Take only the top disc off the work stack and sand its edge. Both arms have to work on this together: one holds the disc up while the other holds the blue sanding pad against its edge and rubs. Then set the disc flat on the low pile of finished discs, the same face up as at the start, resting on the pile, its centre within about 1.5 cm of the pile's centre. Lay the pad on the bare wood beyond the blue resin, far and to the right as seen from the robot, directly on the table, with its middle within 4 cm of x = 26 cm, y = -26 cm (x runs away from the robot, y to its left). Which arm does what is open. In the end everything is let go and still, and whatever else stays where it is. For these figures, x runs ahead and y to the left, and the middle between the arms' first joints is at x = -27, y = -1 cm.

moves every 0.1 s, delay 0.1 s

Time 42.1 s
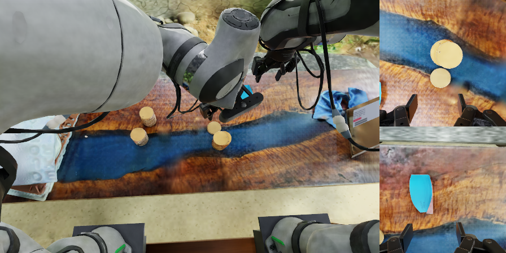C566 R572648358500600493600501509068e583521259 L527652327500600499413500451064e456524251

done
